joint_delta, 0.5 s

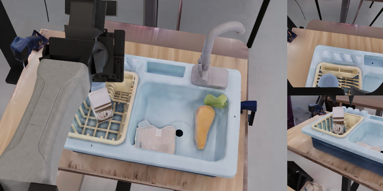R joints 4 96 85 -39 -3 -4, 418 32 153, 63 9 -77, 15 -99 0, 62. Camera 8 -143 786, 51 10 -85, 19 -98 0

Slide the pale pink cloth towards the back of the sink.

R364486528347428363499
